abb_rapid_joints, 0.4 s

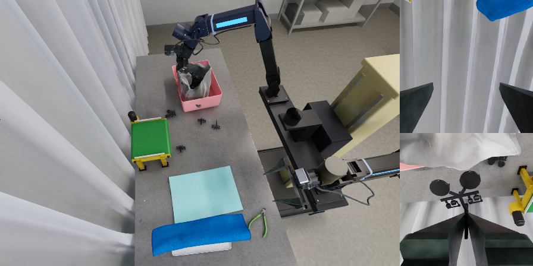R joints -21 116 97 -44 -6 -12, 468 -421 256, 47 -7 -88, 14 99 -1, 5. L joints -1 4 0 -2 0 -5, 247 251 290, 99 -1 -10, 0 100 -9, 86. Camera 514 405 934, -10 -53 -84, -98 19 0
T_ROB_R: MoveAbsJ [-21.2,115.8,97.1,-43.6,-5.7,-12.5], vmax, fine, tool0;
T_ROB_R: g_MoveTo 4.6;
T_ROB_L: MoveAbsJ [-1.0,4.0,0.0,-2.0,-0.5,-5.1], vmax, fine, tool0;
T_ROB_L: g_MoveTo 85.6;

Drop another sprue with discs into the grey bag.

T_ROB_R: MoveAbsJ [-29.0,115.5,93.5,-38.3,-7.6,-13.9], vmax, fine, tool0;
T_ROB_R: g_MoveTo 0.0;
